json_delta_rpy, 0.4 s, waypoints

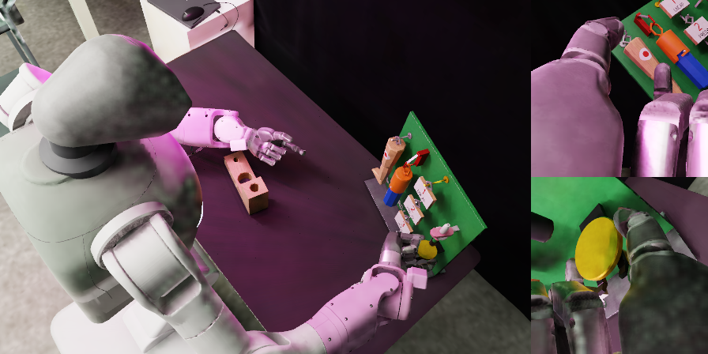R 547 -483 134, 90 -41 -18, -41 -91 0, 49, tips -53 -68 201, -51 -129 200, -26 -78 97, -6 -81 91, 13 -87 80. L 485 -55 163, 0 -80 60, 30 -57 -76, 43, tips -53 72 195, -53 125 195, -28 80 95, -8 83 91, 11 89 81. Camera -20 -527 1156, 33 39 -86, 77 -64 0

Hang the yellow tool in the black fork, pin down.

{"right": {"position": {"x": -0.4, "y": 0.2, "z": -1.1}, "rotation": {"roll": 0.0, "pitch": 0.1, "yaw": 0.1}, "grip": 0.09, "thumb": {"thumb_x": -0.1, "thumb_y": 0.1, "thumb_z": 0.0}}, "left": {"position": {"x": 0.0, "y": -0.2, "z": 0.0}, "grip": 0.48, "thumb": {"thumb_x": 0.0, "thumb_y": 0.1, "thumb_z": 0.0}, "index": {"index_x": 0.1, "index_y": -0.2, "index_z": 0.0}, "middle": {"middle_x": 0.0, "middle_y": 0.0, "middle_z": -0.1}, "ring": {"ring_x": 0.0, "ring_y": 0.0, "ring_z": -0.1}}}
